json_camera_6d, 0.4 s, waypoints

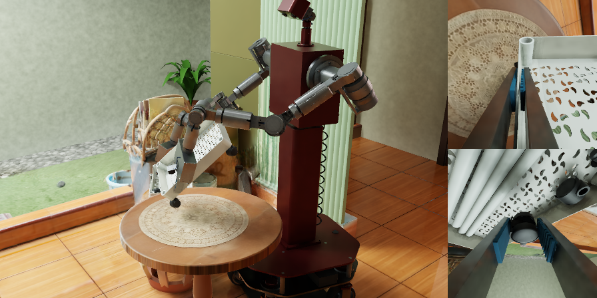R -273 108 2194, -32 82 47, -54 25 -81, 34. L -165 141 1732, -25 82 52, -21 -57 80, 4. Camera 847, 0 -94 -34
{"right": {"position": [-0.273, 0.108, 2.194], "rotation": [0.780, 0.513, -0.358, -0.536, 0.253, -0.806], "gripper": 0.034}, "left": {"position": [-0.165, 0.141, 1.732], "rotation": [-0.945, -0.095, -0.314, -0.208, -0.567, 0.797], "gripper": 0.004}}

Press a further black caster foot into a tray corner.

{"right": {"position": [-0.267, 0.111, 2.125], "rotation": [0.822, 0.552, 0.137, -0.144, 0.436, -0.888], "gripper": 0.000}, "left": {"position": [-0.165, 0.141, 1.732], "rotation": [-0.939, -0.100, -0.328, -0.218, -0.566, 0.795], "gripper": 0.000}}
